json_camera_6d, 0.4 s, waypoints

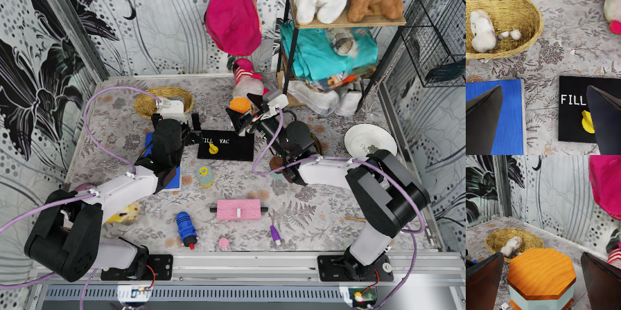R 21 -146 773, -63 -77 12, 76 -58 31, 75. L -153 -96 864, 4 -71 70, 100 0 -5, 81. Camera 852, -3 -50 -86
{"right": {"position": [0.021, -0.146, 0.773], "rotation": [0.171, -0.283, -0.944, 0.755, -0.577, 0.310], "gripper": 0.075}, "left": {"position": [-0.153, -0.096, 0.864], "rotation": [-0.035, -0.703, -0.710, 0.999, 0.002, -0.051], "gripper": 0.081}}

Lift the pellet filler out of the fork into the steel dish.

{"right": {"position": [0.018, -0.140, 0.787], "rotation": [0.145, -0.325, -0.935, 0.750, -0.580, 0.318], "gripper": 0.075}, "left": {"position": [-0.153, -0.095, 0.864], "rotation": [-0.034, -0.704, -0.709, 0.999, 0.002, -0.050], "gripper": 0.081}}
